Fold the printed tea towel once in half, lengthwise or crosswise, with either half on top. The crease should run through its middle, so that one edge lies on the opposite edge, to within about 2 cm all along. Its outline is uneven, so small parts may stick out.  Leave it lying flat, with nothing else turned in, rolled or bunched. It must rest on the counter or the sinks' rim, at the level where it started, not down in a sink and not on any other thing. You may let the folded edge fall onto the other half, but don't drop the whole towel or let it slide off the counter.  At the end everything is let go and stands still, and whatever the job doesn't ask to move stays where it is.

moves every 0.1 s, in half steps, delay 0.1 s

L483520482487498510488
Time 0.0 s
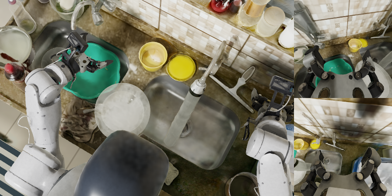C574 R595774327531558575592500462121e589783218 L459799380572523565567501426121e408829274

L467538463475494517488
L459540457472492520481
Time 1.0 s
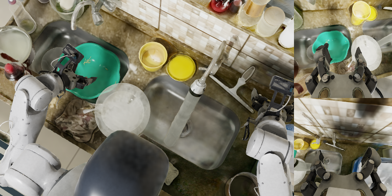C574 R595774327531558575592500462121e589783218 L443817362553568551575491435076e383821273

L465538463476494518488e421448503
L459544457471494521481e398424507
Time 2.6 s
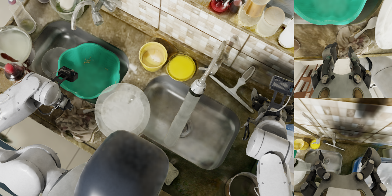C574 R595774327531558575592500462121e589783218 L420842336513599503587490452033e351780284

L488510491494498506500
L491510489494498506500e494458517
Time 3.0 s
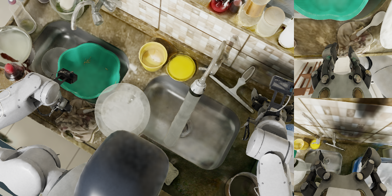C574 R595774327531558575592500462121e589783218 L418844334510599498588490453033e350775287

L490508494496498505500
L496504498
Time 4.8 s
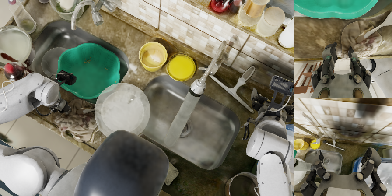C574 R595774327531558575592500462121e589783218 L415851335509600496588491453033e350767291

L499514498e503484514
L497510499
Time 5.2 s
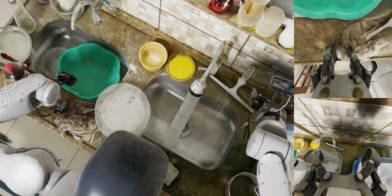C574 R595774327531558575592500462121e589783218 L415853334509600496588491453033e350765292

L499510498
L497510499
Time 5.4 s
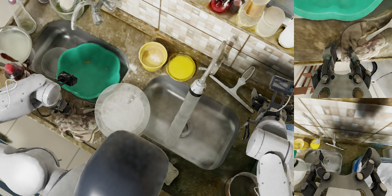C574 R595774327531558575592500462121e589783218 L416854335509600496588491453033e350764293

L500500500
L500500500
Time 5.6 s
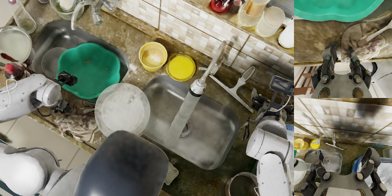C574 R595774327531558575592500462121e589783218 L416854335509600496588491453033e350764293

hold
hold
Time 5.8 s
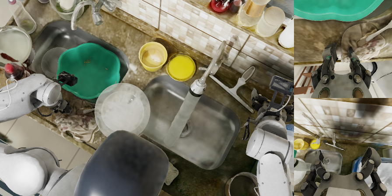C574 R595774327531558575592500462121e589783218 L416854335508600496588491453033e350764293

L500506500502500499493
L500510500502500499493
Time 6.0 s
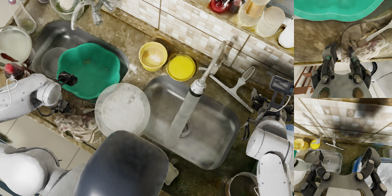C574 R595774327531558575592500462121e589783218 L416854335509600496588491453031e350764293

L497510499500500500470
L495508499498500501472
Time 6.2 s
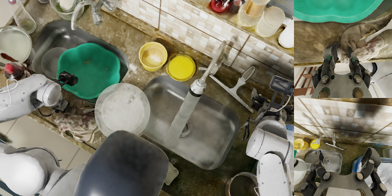C574 R595774327531558575592500462121e589783218 L417855335510600497587490453022e350764293

L493508495498500501484
L493508492497500502490
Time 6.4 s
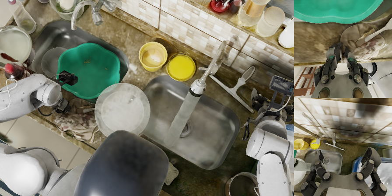C574 R595774327531558575592500462121e589783218 L416854336510600497587490453010e350764293

L494506494498500501490
L494504494498500501490
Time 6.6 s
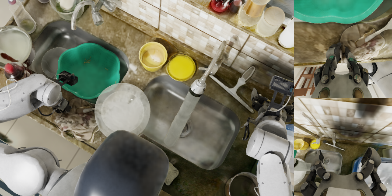C574 R595774327531558575592500462121e589783218 L416855336510599497587490452010e350764293

L494504494
L495504496
L495504496
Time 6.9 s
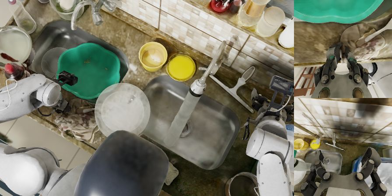C574 R595774327531558575592500462121e589783218 L416855335510599497587490452010e350765293

L495504496
L495504496
L495504496
L492484498497500506490
L487466501496500509490
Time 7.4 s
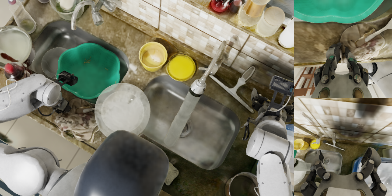C574 R595774327531558575592500462121e589783218 L416854335509600497588491453010e350764293

L474446519
L457438534504500502491
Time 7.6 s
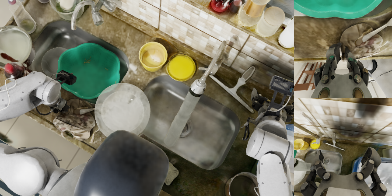C574 R595774327531558575592500462121e589783218 L414850335505600494588493452010e350765292

L448440541506498503491
L448442539505502504491
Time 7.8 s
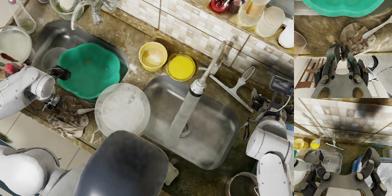C574 R595774327531558575592500462121e589783218 L409844338504600495587494452009e349766289

L455452535506504506491e494482490
L461460532507502508491e497476495
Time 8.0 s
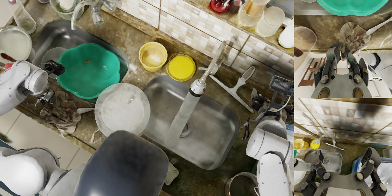C574 R595774327531558575592500462121e589783218 L404838342502600497587496451009e349766287

L479476512509506516491
L498484504515508522491
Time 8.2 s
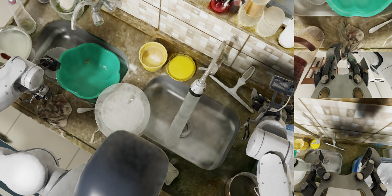C574 R595774327531558575592500462121e589783218 L400835344498600499587501450009e348764287

L521496488514510524491
L528504484513508523491
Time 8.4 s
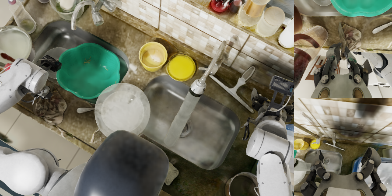C574 R595774327531558575592500462121e589783218 L400834344490599505585511449009e349762289

L525508483509508516491
L518510487506506510491
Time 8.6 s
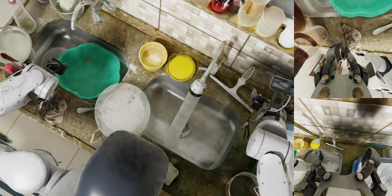C574 R595774327531558575592500462121e589783218 L403834343483598510583520448009e350760292

L515512489505502509491
L513514490502502508491
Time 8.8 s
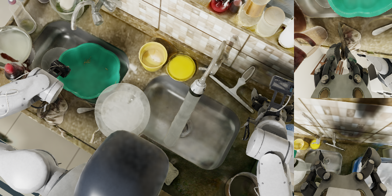C574 R595774327531558575592500462121e589783218 L404835342479597513582524448009e351759295

L511514491501502506492
L509512492503502505491
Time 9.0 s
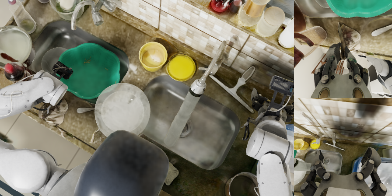C574 R595774327531558575592500462121e589783218 L405837342477596514581527448009e352758297

L509510492503502505491
L509510492
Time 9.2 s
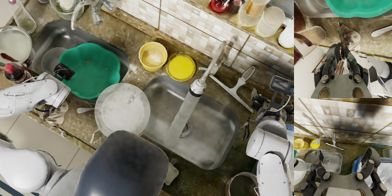C574 R595774327531558575592500462121e589783218 L406838341475596515581529449009e352758299

L506508494
L502504496
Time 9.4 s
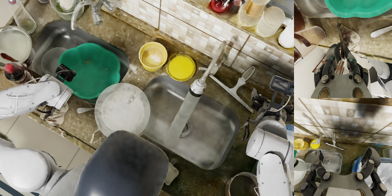C574 R595774327531558575592500462121e589783218 L407838341474595516580530448009e353758300

hold
hold
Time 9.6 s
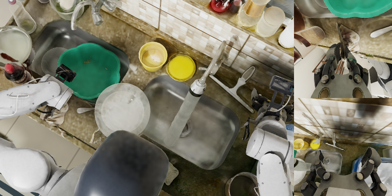C574 R595774327531558575592500462121e589783218 L407839340474595516580530448009e353758300

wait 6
L509518495503500505509
L517536490505500509500
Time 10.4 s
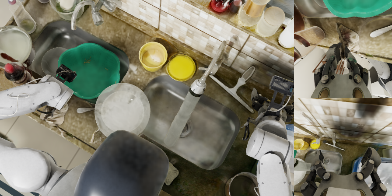C574 R595774327531558575592500462121e589783218 L407839340474595516580531449009e354758302

L519540485505502513500
L512534484506502515500
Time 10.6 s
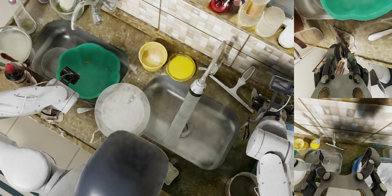C574 R595774327531558575592500462121e589783218 L409843340470594519579535450009e357758306

L513526483501502511500
L515520482
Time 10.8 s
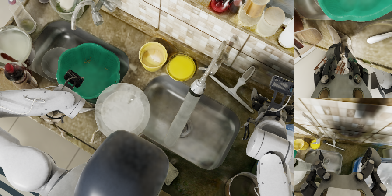C574 R595774327531558575592500462121e589783218 L411846339466592522577540451009e360758312

L515514487497500499500
L513510490
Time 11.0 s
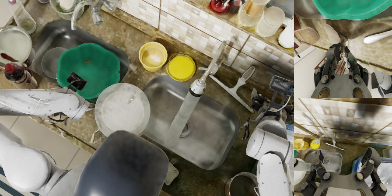C574 R595774327531558575592500462121e589783218 L413847337466592521577540450009e363758315

L511508491e511492512
L506506494e507494508
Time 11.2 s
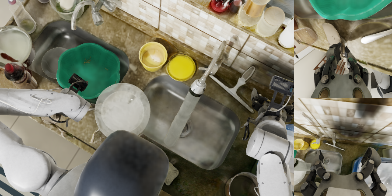C574 R595774327531558575592500462121e589783218 L414849336466592521577539450009e364758316

L508504498499500498500
L511504496498498497500
